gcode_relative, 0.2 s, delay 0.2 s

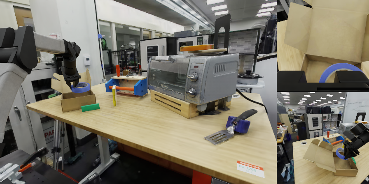R 475 296 110, 31 62 -72, 90 -43 1, 12. Camera -23 -444 289, 82 51 -27, 51 -86 -6

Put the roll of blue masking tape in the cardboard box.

G91 G1 X0.1 Y-0.5 Z-0.6 A0.0 B0.0 C0.0 S0.0
